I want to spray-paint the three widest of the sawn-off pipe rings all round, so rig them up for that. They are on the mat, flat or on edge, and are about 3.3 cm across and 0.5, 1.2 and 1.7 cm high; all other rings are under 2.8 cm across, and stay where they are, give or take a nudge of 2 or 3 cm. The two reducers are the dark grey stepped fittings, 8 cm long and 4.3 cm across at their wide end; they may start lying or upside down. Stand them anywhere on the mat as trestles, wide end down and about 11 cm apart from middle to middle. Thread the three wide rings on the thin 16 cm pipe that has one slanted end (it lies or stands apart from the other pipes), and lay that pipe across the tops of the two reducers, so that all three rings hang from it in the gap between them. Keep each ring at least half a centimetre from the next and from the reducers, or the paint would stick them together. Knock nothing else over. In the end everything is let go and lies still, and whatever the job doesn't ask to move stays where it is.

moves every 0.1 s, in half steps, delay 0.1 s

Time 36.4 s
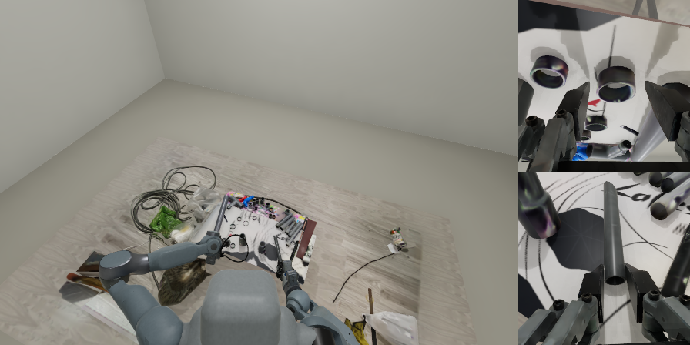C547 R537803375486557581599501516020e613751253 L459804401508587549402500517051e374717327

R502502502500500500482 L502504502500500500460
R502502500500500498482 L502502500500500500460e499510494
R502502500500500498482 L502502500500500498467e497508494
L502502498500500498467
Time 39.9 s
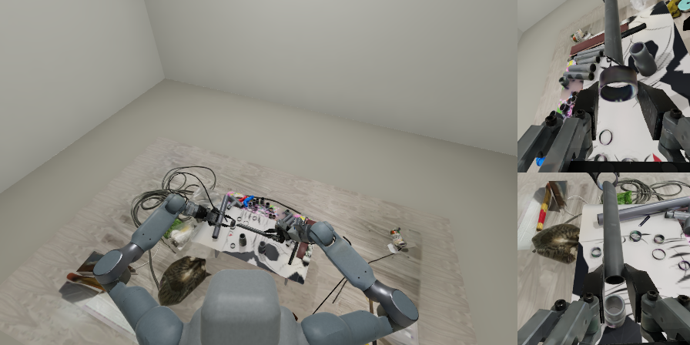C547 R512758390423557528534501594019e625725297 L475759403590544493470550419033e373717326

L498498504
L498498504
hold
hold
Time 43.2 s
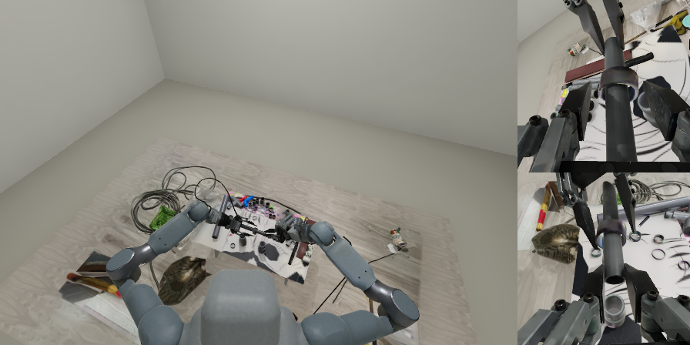C547 R512758390423557528534500594019e625724297 L504759393590541490469550419048e379723330

L444500524
L424508542498494504500
L413514553497490508500
L421538572488480521500
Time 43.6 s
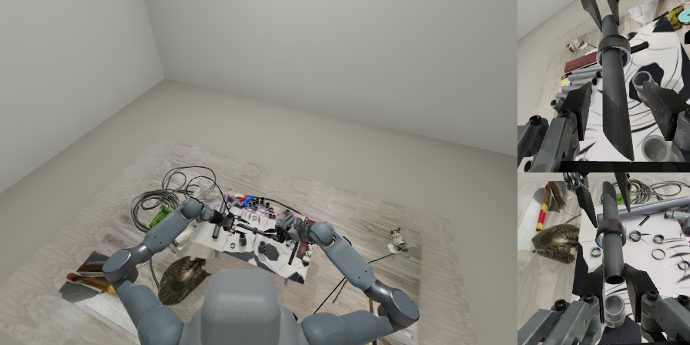C547 R512758390423557528534500594019e625724297 L492761398590543491468548418048e378722329

L434560587479472532500e518496522
L462582588472466543500e542496544
L483590592467458549500
L500584580470462547500
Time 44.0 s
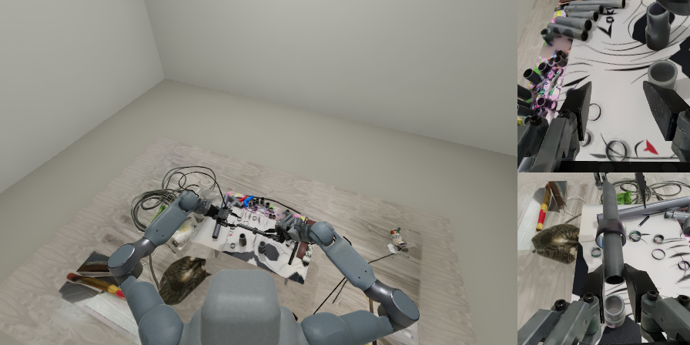C547 R512758390423557528534500594019e625724297 L481775415576565500479525406048e383720335

L505576570474468543500
L501562554479474534500
L498546544484480526500
L493530529490486517500
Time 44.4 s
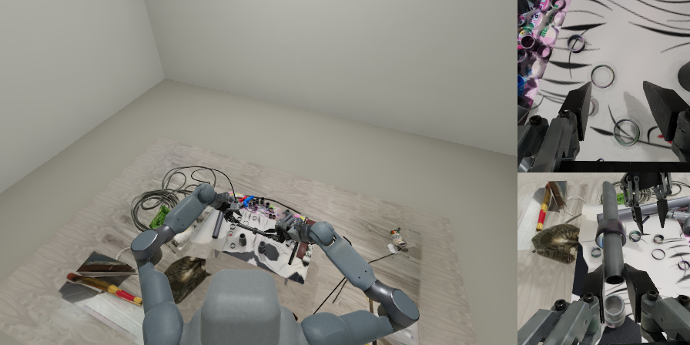C547 R512758390423557528534500594019e625724297 L483790427555583500495504400048e398717347

L494516519495492509500
L493508509
L494504503
hold
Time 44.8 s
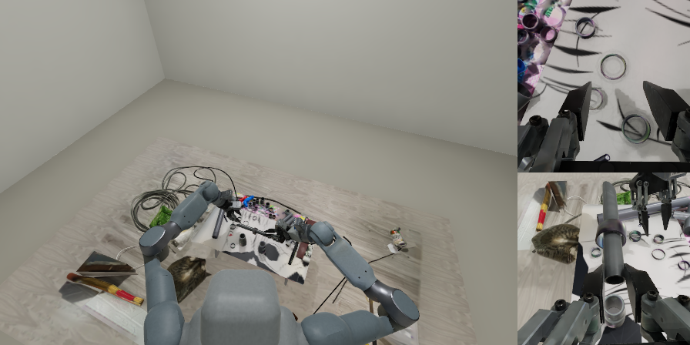C547 R512758390423557528534500594019e625724297 L482793430550586500500500400048e404716350

hold
L504510502
L508518501
L520538500
L526552499
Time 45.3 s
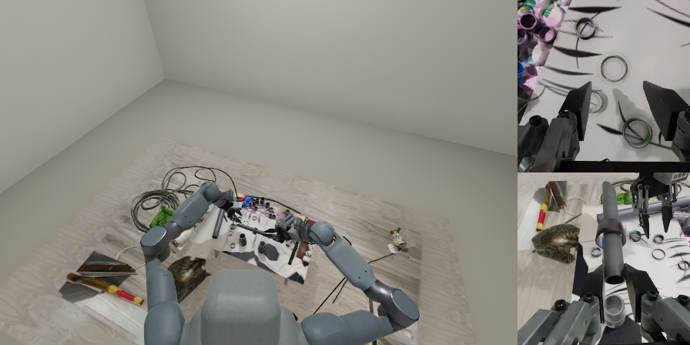C547 R512758390423557528534500594019e625724297 L483795431550586500500500400048e405717351

L526550497
L520542500
L512532503
L510526501
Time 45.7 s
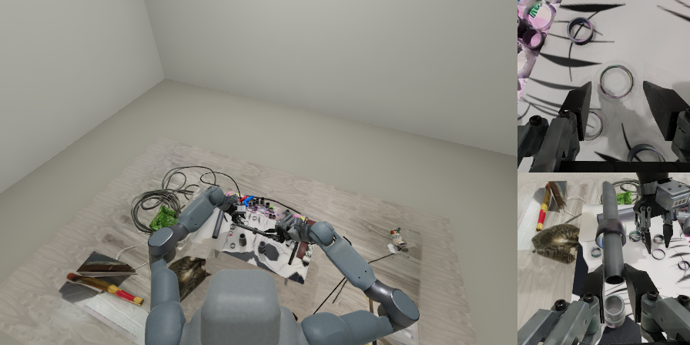C547 R512758390423557528534500594019e625724297 L488803430550586500500500400048e409721352

L504516502
L502508500
L500506500500500500460
L500506500500500500460
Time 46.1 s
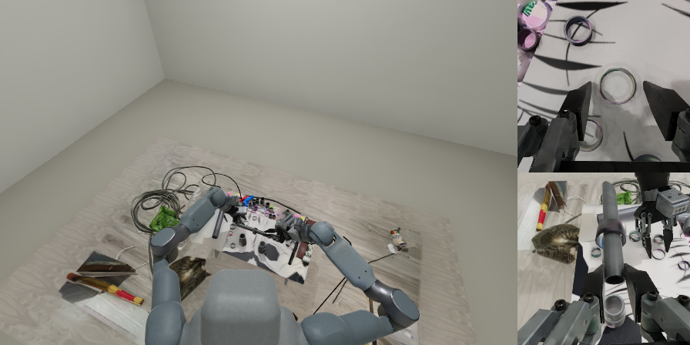C547 R512758390423557528534500594019e625724297 L490805431550586500500500400042e411722352

L500508500500500502464
L498508500500500502471
L498508500500500502471
L498506500500500502471
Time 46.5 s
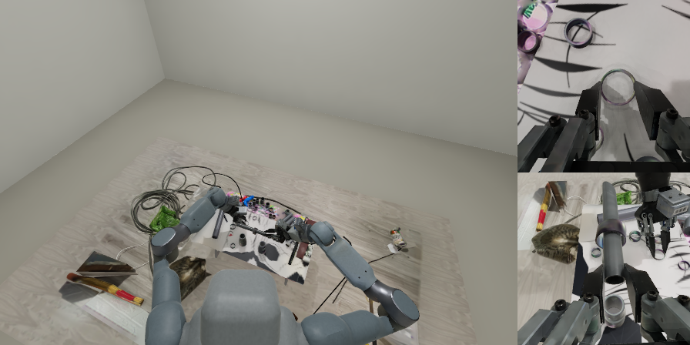C547 R512758390423557528534500594019e625724297 L490805431550586500500500400030e411722352

L498506498
L498506498
L496506498
L496506498
L498506498
L498506498
L496506498
L496506498
L498506498
L498500498
L496494498
L496472496498498498490
L496452496495496494490
L493438491486492481490
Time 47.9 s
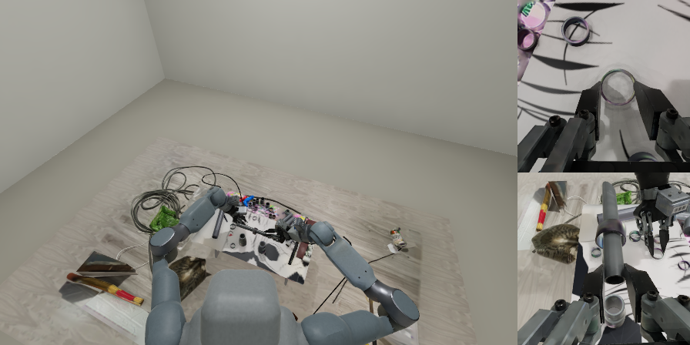C547 R512758390423557528534500594019e625724297 L489803430550587499501499400030e410722352

L490436481477488470490
L476438476466480459490
L471438469459476450490
L467438467455474446490
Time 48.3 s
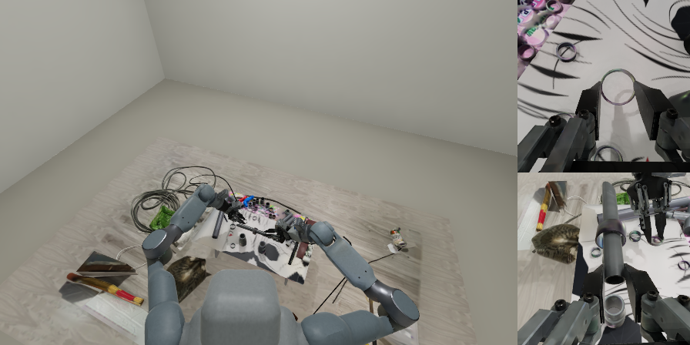C547 R512758390423557528534500594019e625724297 L488790424570570489507477403030e404723348

L466438465455474446490
L468438465455474446490
L468438463455476446490
L470436461455476446490e448542437
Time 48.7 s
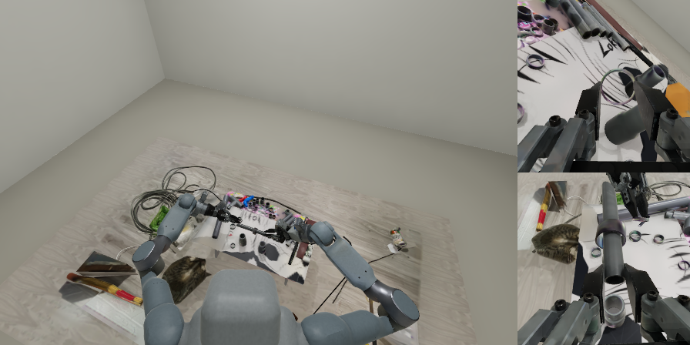C547 R512758390423557528534500594019e625724297 L481776417594532487508443418030e395732339

L470434459455476446490e443542427
L472446457457480452490
L478448458461482452490
L485456467470486463490
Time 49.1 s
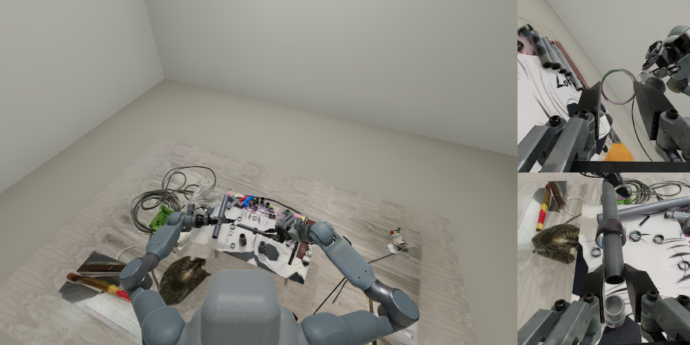C547 R512758390423557528534500594019e625724297 L475763410600492500494419442030e385741326

L487468473477490472490e467506451
L502474482488494483490e475492474
L518494480496498496490
L521492486
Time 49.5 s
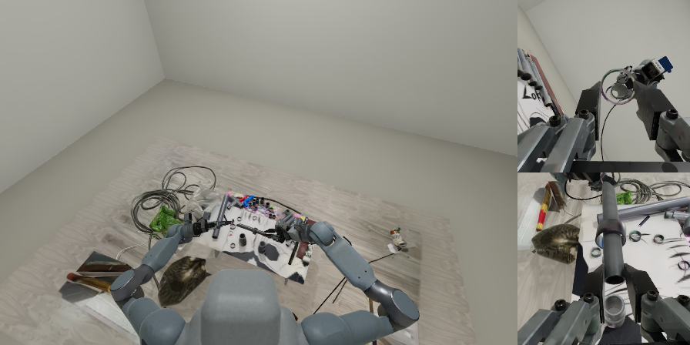C547 R512758390423557528534500594019e625724297 L474758405597476510483413453030e379744316

L513492491
L504492500e495486507
L498492502e495486509
L498494500
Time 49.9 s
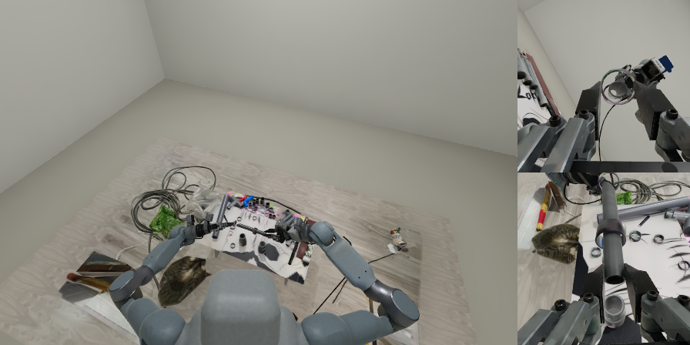C547 R512758390423557528534500594019e625724297 L477758404596476510483413454030e379743316

L498492502
L498494502
L496494502
L498494502
L498496502
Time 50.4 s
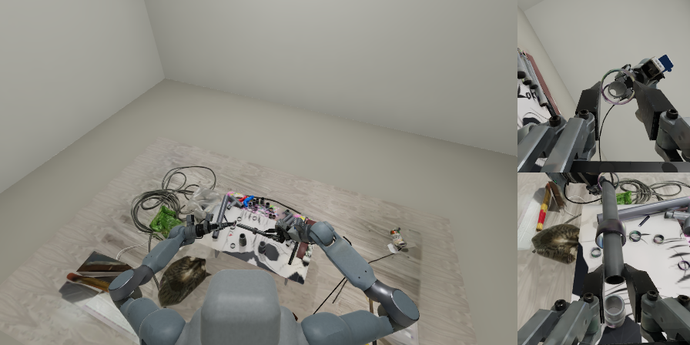C547 R512758390423557528534500594019e625724297 L477758404597476510483413453030e378743316

hold
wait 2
L504500498500498498490
L510502495500496496490
L517506490
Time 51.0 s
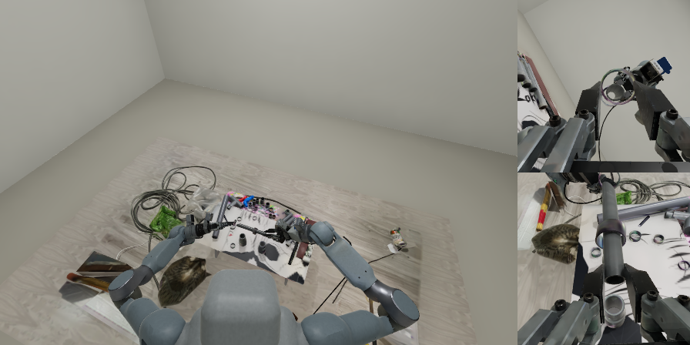C547 R512758390423557528534500594019e625724297 L477757404596475511482414453030e378743316

L523504488
L533500487e496492504
L542500482e498492504
L554504475
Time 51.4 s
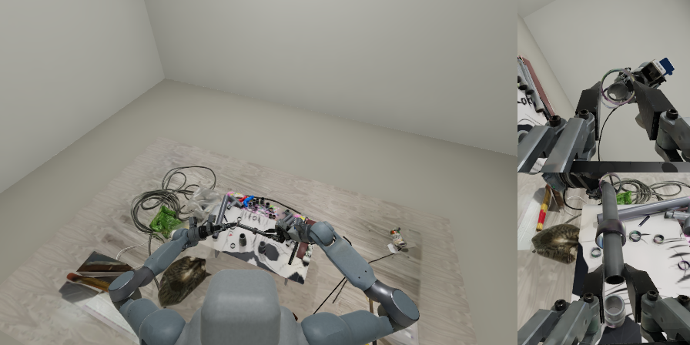C547 R512758390423557528534500594019e625724297 L482757402596474512482414453030e378743315

L560500474
L562500472
L558500472
L542502480
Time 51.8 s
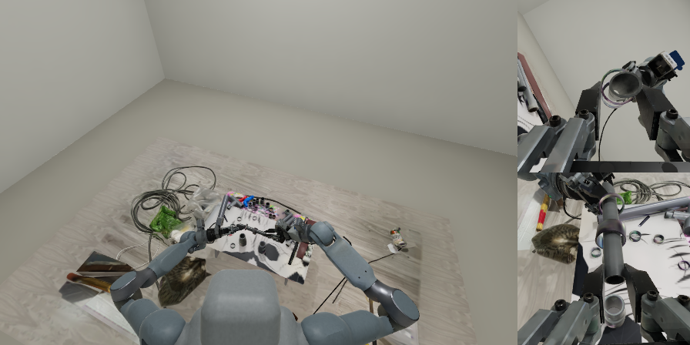C547 R512758390423557528534500594019e625724297 L493758398596474512483414453030e379744315

L531504485
L515504492498500498516
L508502495498500498516
L506502495500500500513e497490506
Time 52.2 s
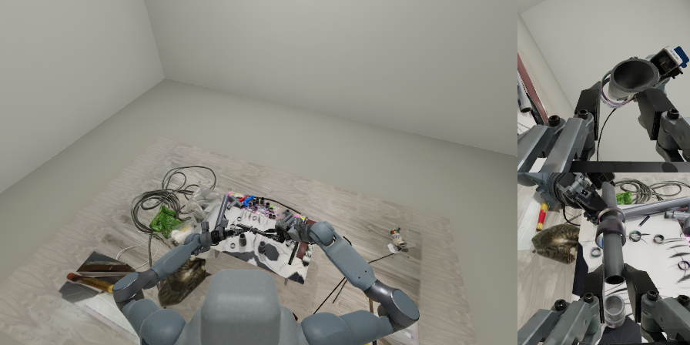C547 R512758390423557528534500594019e625724297 L497758396596474512482413453036e380746315

L504502498e497490508
L502504496
hold
hold
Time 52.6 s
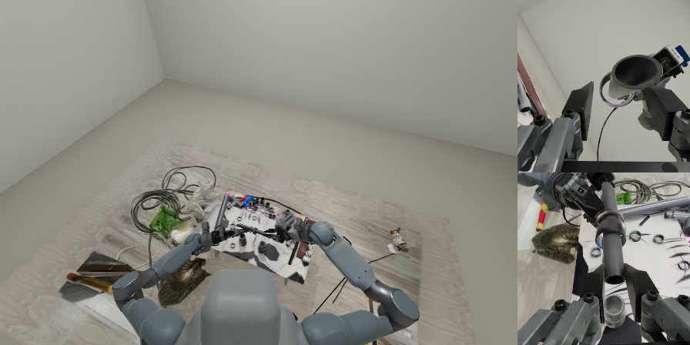C547 R512758390423557528534500594019e625724297 L498758396596474512482413453044e380745316

hold
hold
hold
hold
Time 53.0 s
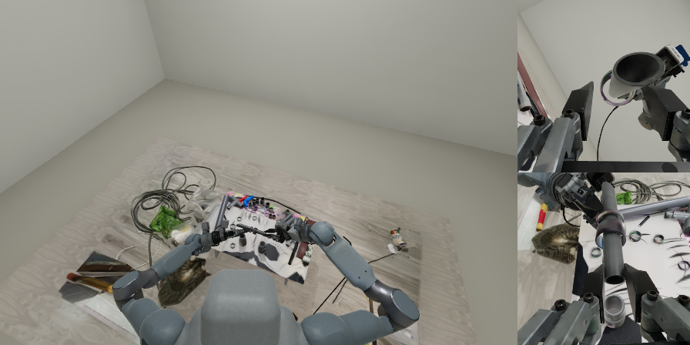C547 R512758390423557528534500594019e625724297 L498758395596474512482413453044e380745316

L494500501
L488502499
L474510499500498504500
L462518498501498506500
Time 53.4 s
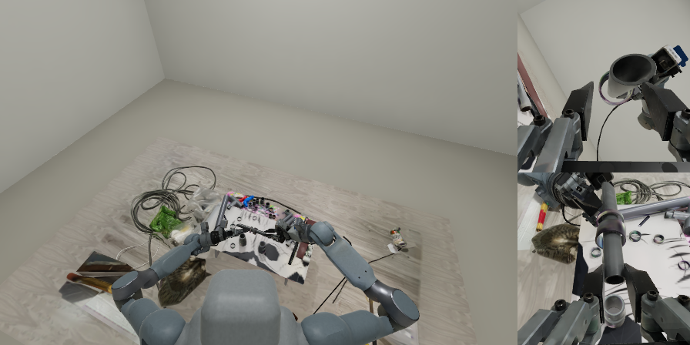C547 R512758390423557528534500594019e625724297 L496758396596474512482414453044e379744315

L458530504504490520500
L463540512507484533500
L463544516513478549500
L468546521518474559500
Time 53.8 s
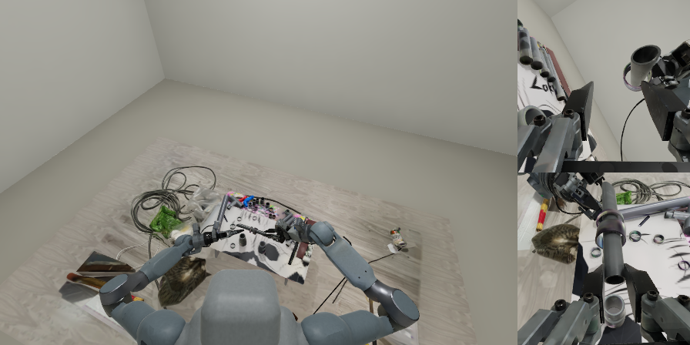C547 R512758390423557528534500594019e625724297 L487767398597492521504414449044e372738310

L468540521520472560500
L472542521518472561500
L473542517518474561505
L473542517518474561505
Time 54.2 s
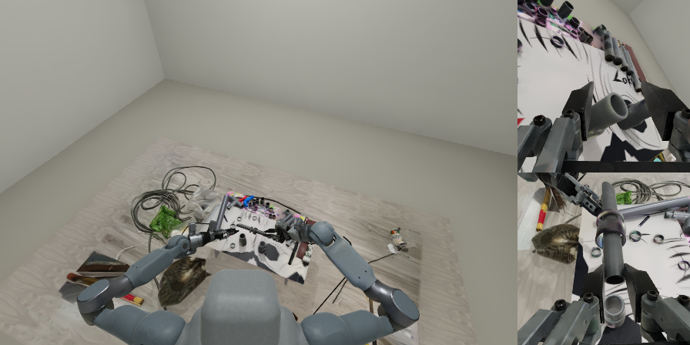C547 R512758390423557528534500594019e625724297 L477779406584532544553435446045e363728303

L473544517518474559500e502508496
L477542516518474559500e513528509
L483538514515476551500
L489532511512480543500
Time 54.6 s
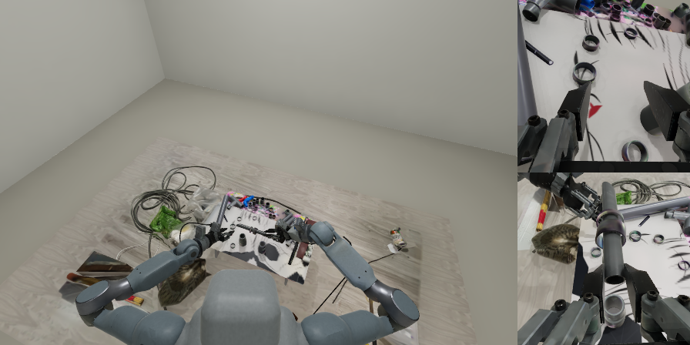C547 R512758390423557528534500594019e625724297 L468789412551556565586474456049e364729303

L491530509507486533500
L497522506507490525500
L494512505506492516500
L502508500503498508500
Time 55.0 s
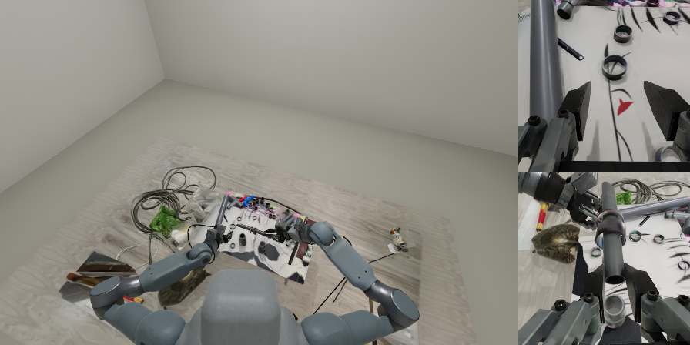C547 R512758390423557528534500594019e625724297 L465795414529561574594497465049e368734308

hold
L502502498
hold
hold
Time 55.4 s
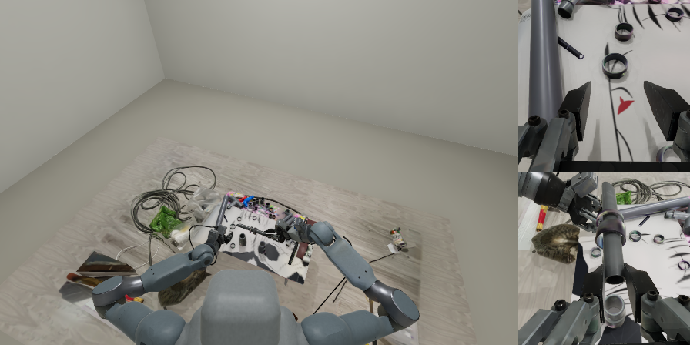C547 R512758390423557528534500594019e625724297 L465795414527561574594500466049e370735309

L505506508
L507512513
L511526529
L514534541
L512534539
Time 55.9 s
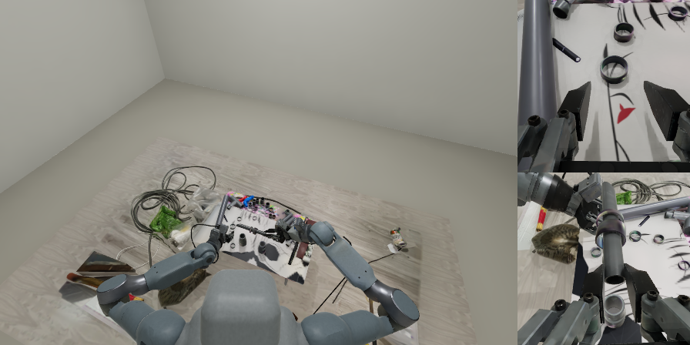C547 R512758390423557528534500594019e625724297 L467799418527561574594500465049e372737311

L507528533
L507522527
L506516522
L503510514
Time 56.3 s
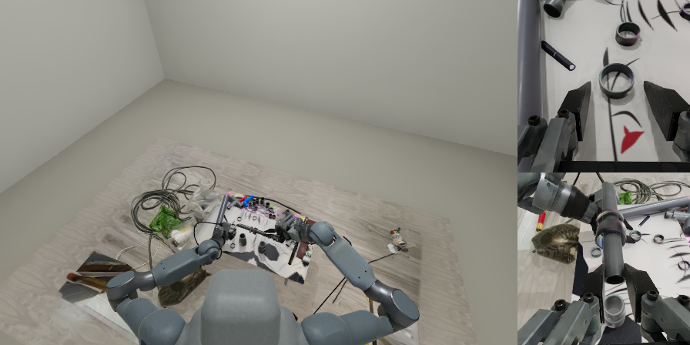C547 R512758390423557528534500594019e625724297 L469804424527561574594500465049e376740315

L501504508
L500500504500500500460
L502500502500500500460
L502500500500500500463
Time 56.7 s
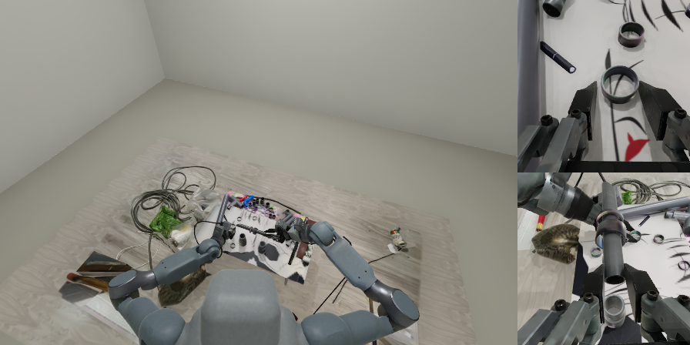C547 R512758390423557528534500594019e625724297 L469805425527561574594500466034e377741316

L502500500500500500470
L500500500500500500470
L500500500500500500470
L500494500
L500486500
L502466500500500496490
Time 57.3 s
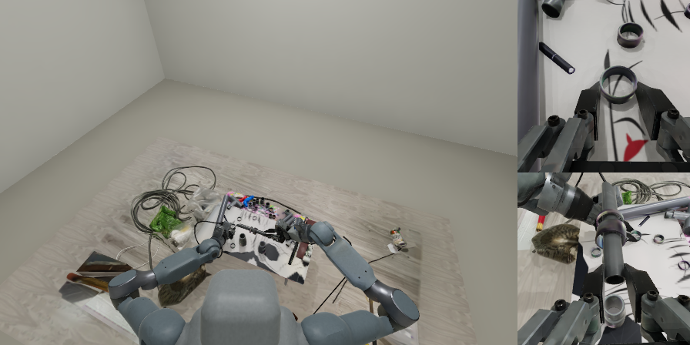C547 R512758390423557528534500594019e625724297 L470805425527562574594500465031e377740316

L500450500499502492490
L499440494502508476490
L501440486502512462490
L494446477499516448490
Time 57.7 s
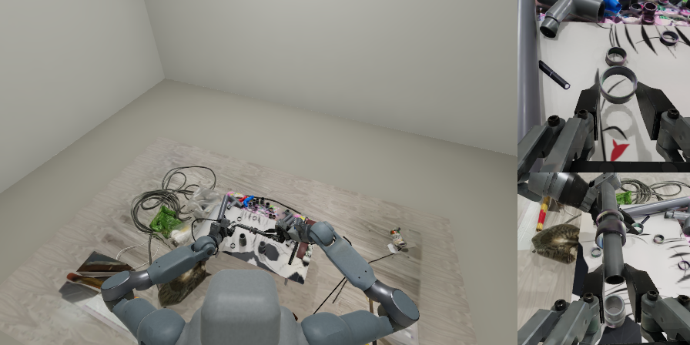C547 R512758390423557528534500594019e625724297 L471795424538557572591488461031e373737313

L499442472500522436490
L488444475500520434490
L486450475498520434490e490514455
L488450475499520432490e505534469
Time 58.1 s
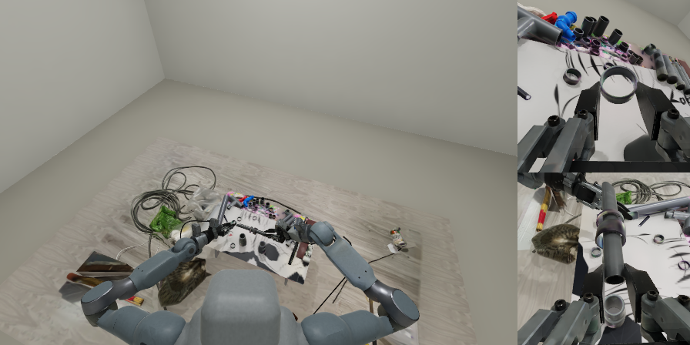C547 R512758390423557528534500594019e625724297 L473781417572531562568449447031e365733302

L486450477499520430490
L488452475497520432490
L488452479497520432490
L490456479498520436490
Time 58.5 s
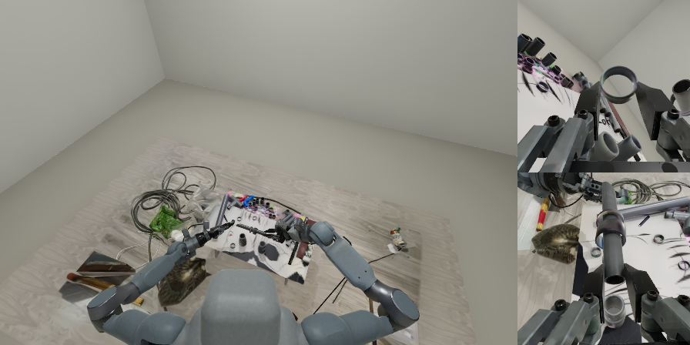C547 R512758390423557528534500594019e625724297 L473767410587487548522424439031e369742300

L492460483498518440490
L491468487500514454490e553558509
L495478490499510466490e545548504
L501488494500504480490
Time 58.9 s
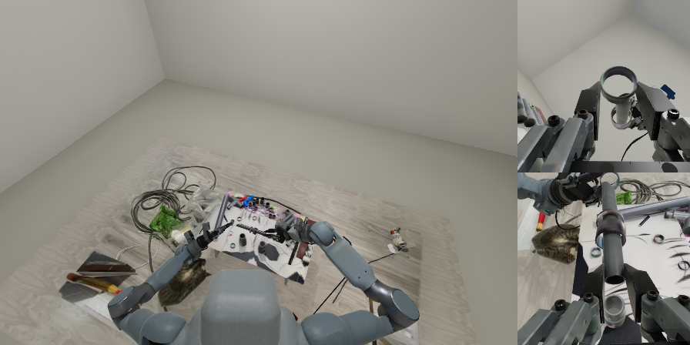C547 R512758390423557528534500594019e625724297 L473758405581454536483422440031e379753303

L515496492499500492490
L516498494
L514496495
L506498497
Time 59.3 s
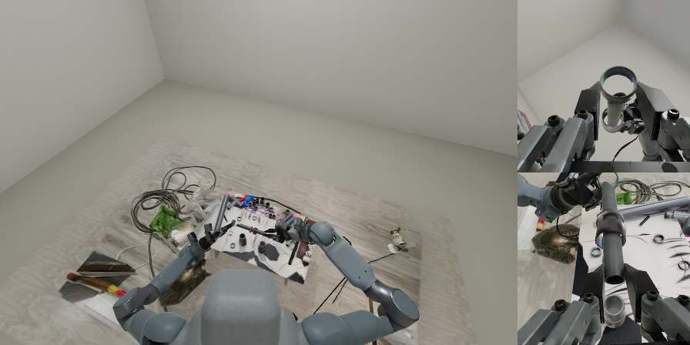C547 R512758390423557528534500594019e625724297 L475757404579449536477423440031e382757303

hold
hold
hold
L504500498
L508500497
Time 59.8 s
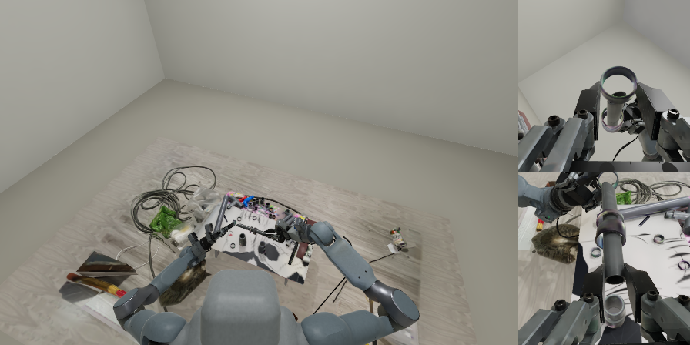C547 R512758390423557528534500594019e625724297 L476757404578449536477423440031e383757303

L514500495
L518500494500498498490
L525500490
L533500487
